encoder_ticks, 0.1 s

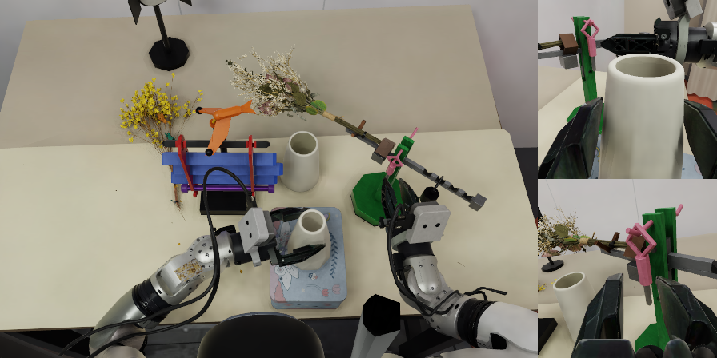R joints -51 -96 87 -32 77 -53 -36, 320 -219 190, 100 8 -2, 8 -98 -18, 22. L joints -42 36 -36 -21 -50 20 -19, 254 -81 178, 21 -98 3, -98 -21 1, 54. Camera -9 -3 864, 46 -2 -89, -5 -100 -1
1471,955,3042,1683,2924,1446,1643,22,1574,2461,1638,1808,1480,2272,1836,54

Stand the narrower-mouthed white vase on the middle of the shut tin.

1471,955,3042,1683,2924,1446,1643,23,1582,2460,1635,1807,1487,2266,1835,80
